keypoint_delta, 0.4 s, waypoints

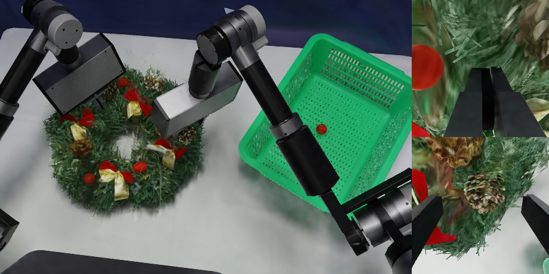R -34 869 379, -15 99 1, 82 11 55, 52. L -215 916 439, 16 98 -12, 77 -5 63, 0. Camera 974, 0 92 38, 100 0 0

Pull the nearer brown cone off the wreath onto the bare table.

R492540500498500498506500504 L500502499498499498498499499
